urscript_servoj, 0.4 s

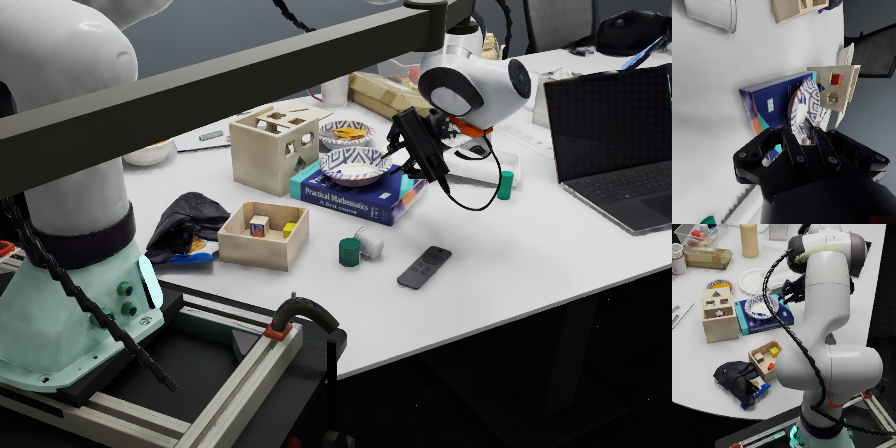R joints -25 55 -6 -87 60 115 -50, 634 -179 107, 25 70 -67, 24 63 74, 32. Camera -514 -541 666, 80 33 -50, 39 -92 0
servoj([-0.4402, 0.9573, -0.1078, -1.5167, 1.0467, 2.0013, -0.8701])
rq_move(162)

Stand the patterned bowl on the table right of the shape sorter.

servoj([-0.4282, 1.0059, -0.0902, -1.4935, 1.0614, 2.0263, -0.8703])
rq_move(195)
